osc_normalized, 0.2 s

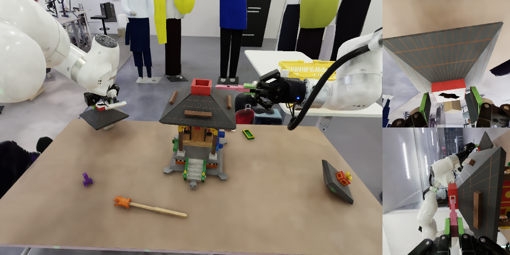R 514 -148 301, 10 100 0, 1 0 -100, 13. L 709 427 120, 34 37 -86, -74 67 0, 68. Camera -101 18 577, 82 1 -57, 3 -100 2

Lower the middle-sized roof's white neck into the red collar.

[0.000, 0.000, 0.000, 0.000, 0.000, 0.000, 1.00, 0.001, 0.005, 0.002, 0.000, 0.000, 0.000, -0.46]
